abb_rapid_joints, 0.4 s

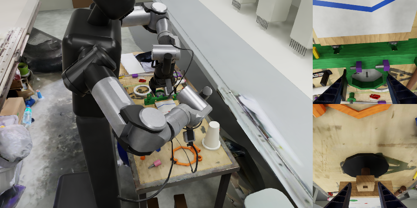R joints -47 -67 50 -109 -98 61 31, 302 -112 97, -8 49 -87, -99 -16 0, 40. L joints -86 41 -81 -114 82 95 77, 264 123 108, -4 25 -97, -99 -15 1, 61. Camera 113 -981 905, 9 78 -62, 99 -12 0
T_ROB_R: MoveAbsJ [-46.5,-67.0,50.2,-108.9,-97.9,60.6,31.2], vmax, fine, tool0;
T_ROB_R: g_MoveTo 40.3;
T_ROB_L: MoveAbsJ [-86.1,41.5,-80.9,-113.9,82.2,95.5,77.3], vmax, fine, tool0;
T_ROB_L: g_MoveTo 61.0;

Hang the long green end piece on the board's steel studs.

T_ROB_R: MoveAbsJ [-46.2,-65.6,51.3,-108.2,-96.4,59.9,31.6], vmax, fine, tool0;
T_ROB_R: g_MoveTo 40.1;
T_ROB_L: g_MoveTo 20.7;
